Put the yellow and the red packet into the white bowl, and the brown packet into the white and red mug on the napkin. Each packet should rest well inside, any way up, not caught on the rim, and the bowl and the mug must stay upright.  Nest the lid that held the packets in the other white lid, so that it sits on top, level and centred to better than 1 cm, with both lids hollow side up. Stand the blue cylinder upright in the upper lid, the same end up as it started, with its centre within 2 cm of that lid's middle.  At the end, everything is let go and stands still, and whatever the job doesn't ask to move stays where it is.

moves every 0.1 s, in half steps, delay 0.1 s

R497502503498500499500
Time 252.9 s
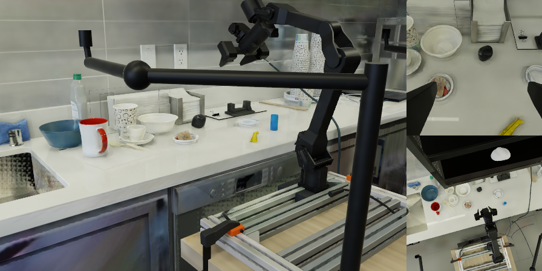C516 R524530571453564561579501561086

R485510509492502499500
R468522515486506497500
R452534522478510495500
R440546525473512491500
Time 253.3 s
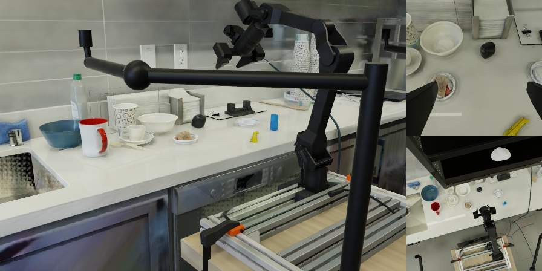C516 R518534574457570556582504558086

R429560525470514490500
R420574521469516487500
R417586518472518484500
R416596509473518481500
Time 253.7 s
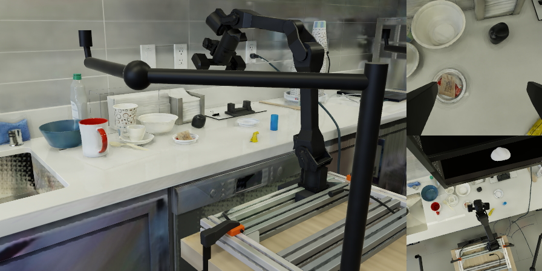C516 R503549579469584544588507547086

R419600502476518479500
R426600496480518479500
R435598491484516481500
R446592484488514482500
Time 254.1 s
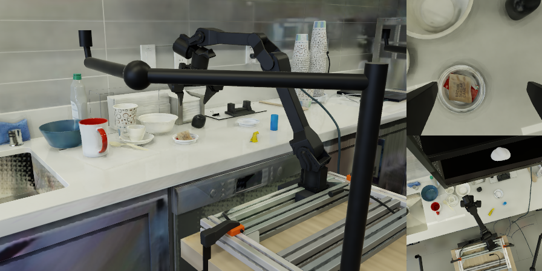C516 R488570578488593534594500535086

R457576483492512484500
R469558485494510487500
R481534492497506492500
R493512497
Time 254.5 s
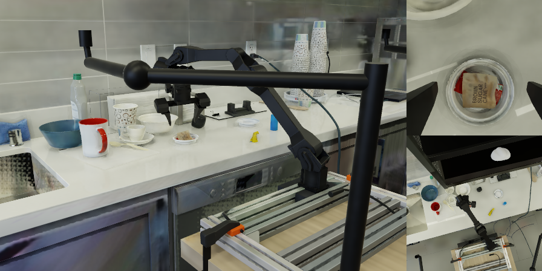C516 R482582575499596530595492529086

hold
hold
hold
hold
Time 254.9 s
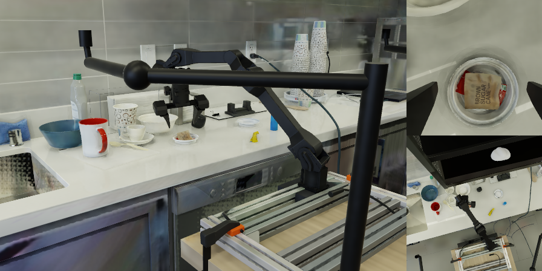C516 R482583575500596529595492529086

R500506500500500500466
R501512503502502501466
R502516501500502500479
R504516502
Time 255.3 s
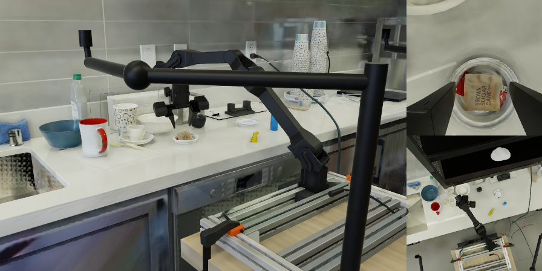C516 R482585575500595530596492528046

R504512502500502500506
R501512503
R499510502
R501510503
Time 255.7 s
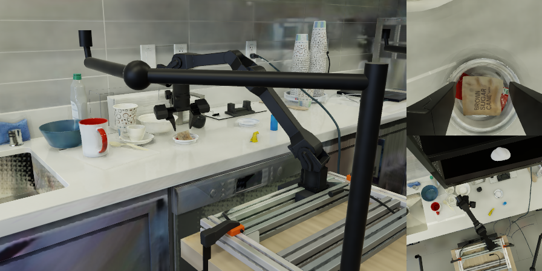C516 R483587575500595530596492527051

R501510503
R501508503
R501508503
R501510503
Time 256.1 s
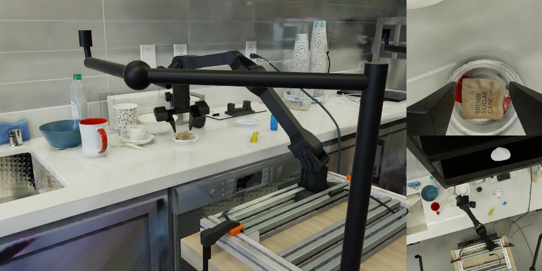C516 R483589576500595530596492527051

R501510503
R500508500
R500508500
R499510502
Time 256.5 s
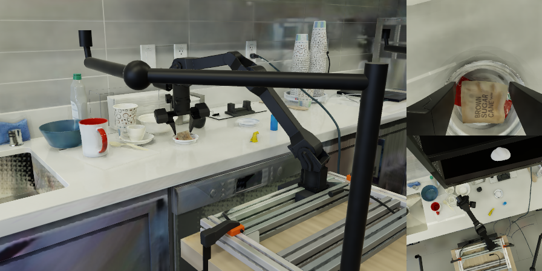C516 R483591576500595530596492527051

R501510503
R501508503
R502506501
hold
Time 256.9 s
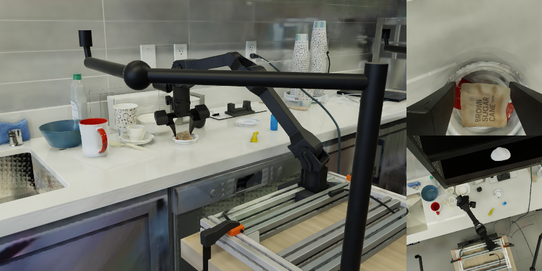C516 R483592576500595530596492527051

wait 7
R500500500500500500495
R500500500500502500495
R500500500500500500492
R498500499500500500492
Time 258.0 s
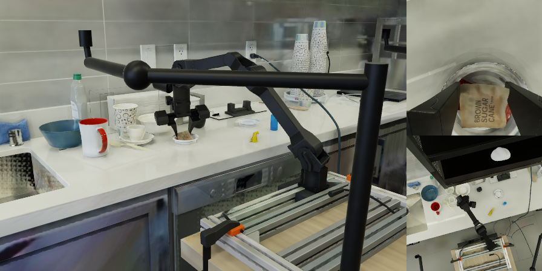C516 R483592576500595530596492527045

R500500500500500500492
R500498500500500500492
R500500500500500500492
R500500500500500500495
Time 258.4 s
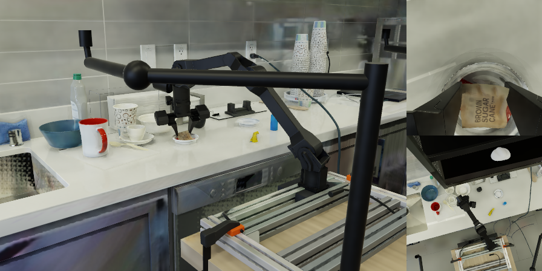C516 R483592576500595530596492527038

R500500500500500500492
R500500500500500500495
R500500500500500500495
R500488500500500500506
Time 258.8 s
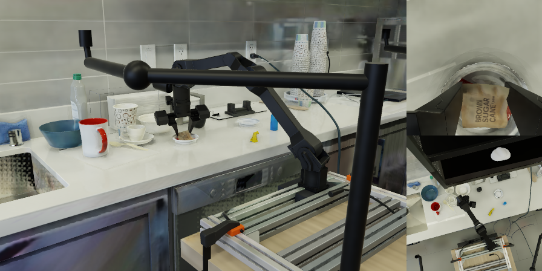C516 R483592576500595530596492527037

R500476500
R498476499
R499478497
R500476496
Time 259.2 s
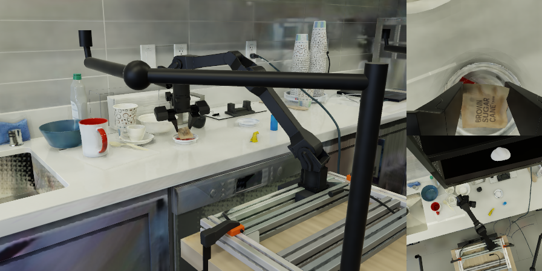C516 R483588576500595530596492527037

R500474494
R501484498
hold
hold
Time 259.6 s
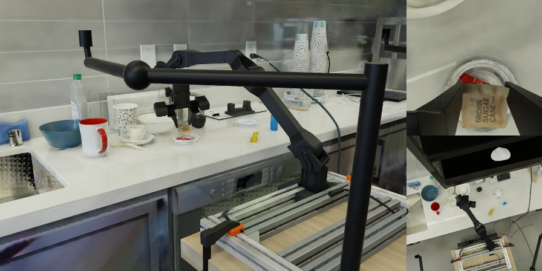C516 R483584576500595530596492527037

hold
R488498497501496503500
R456490486504482510500
R417480471510464519500
R381466454515448528500
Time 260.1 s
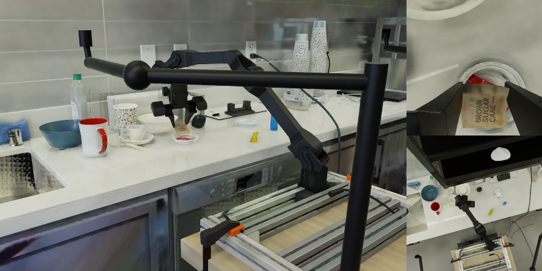C516 R475583574491594532593496537037

R357448433520436536500
R345432413525428538500
R348418397529424540500
R360406387531426541500
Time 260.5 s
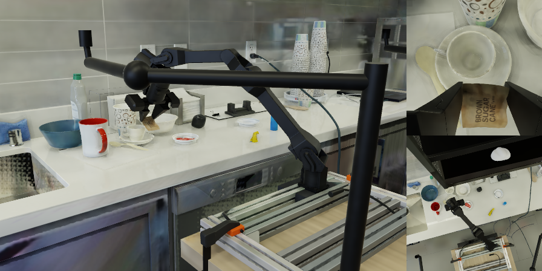C516 R445571558452582532564508577037

R380406382532434539500
R406412391531444536500
R434430413525458529500
R464458446515476517500
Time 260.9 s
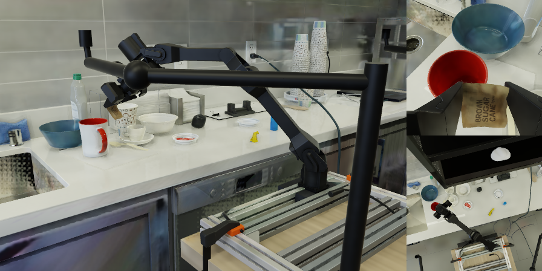C516 R424554537423560520526502596037

R487484480506490507500
R497496497
hold
hold
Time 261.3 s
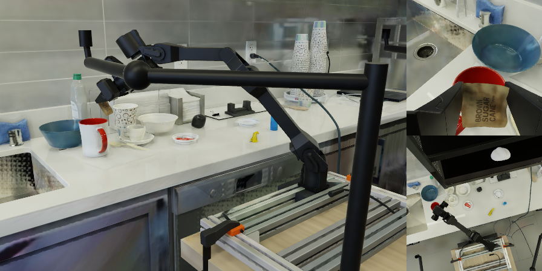C516 R422552534420557518522500597037

hold
hold
R490504503500500504500
R480510502501500507500
R474514507503500510500
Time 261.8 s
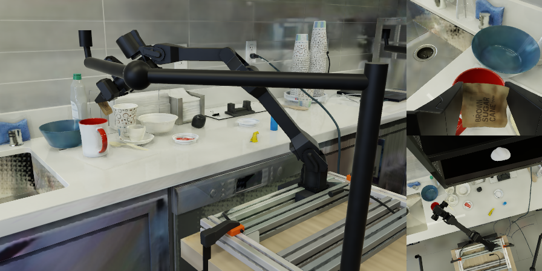C516 R420553535419555518522500597037

R474514507503500510500
R476516505501500507500
R479522504
R481524503
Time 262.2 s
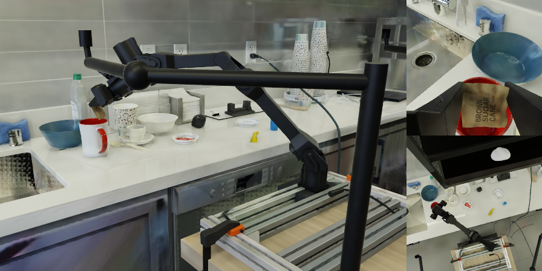C516 R415557536416551519522500597037

R484522502499500502500
R490524504500502500500
R492528503499502497500
R493532501500500496500
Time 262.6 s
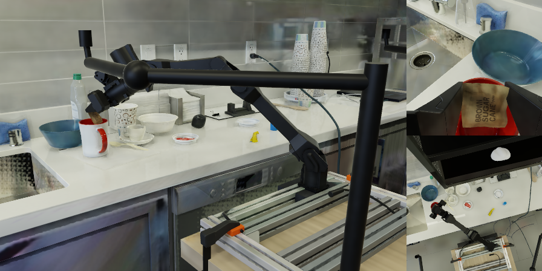C516 R413561536416551519522500597037

R495532502499500493500
R495526502
R496524500500500496500
R497516501
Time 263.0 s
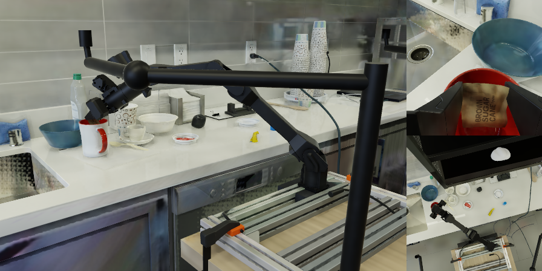C516 R412567536418554519522500597037

R499512502
R499508502
R499508502
R499504502
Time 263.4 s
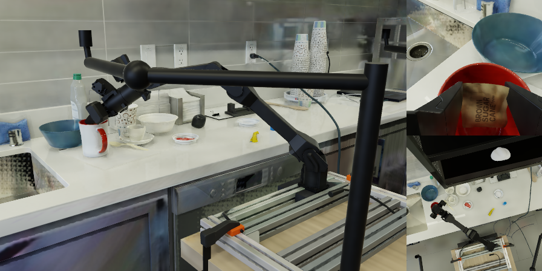C516 R412569536419555519522500597037

R500504500500500500514
R501502498500500500511
R501500498500500500506
hold
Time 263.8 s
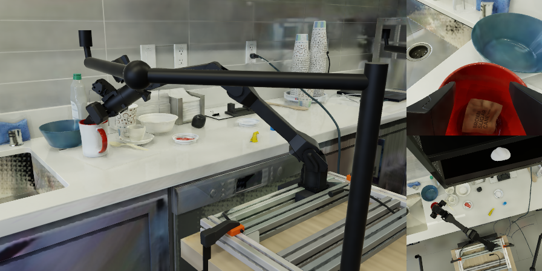C516 R412569536418555519522500597045

hold
hold
hold
hold
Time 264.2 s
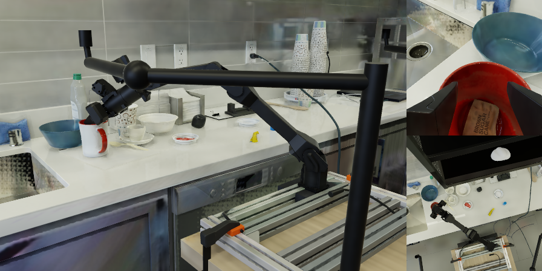C516 R412569536418555519522500597047

R504490500
R512480498
R513472499
R508482497
R508484497
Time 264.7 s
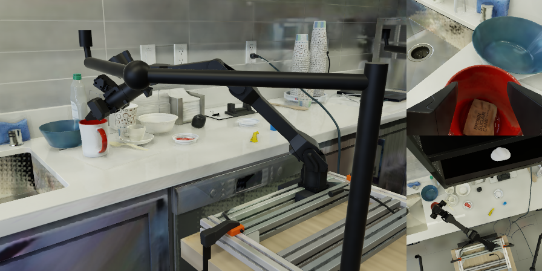C516 R414565536418555519522500597047

R510480497
R512478498
R506486500
R503496499
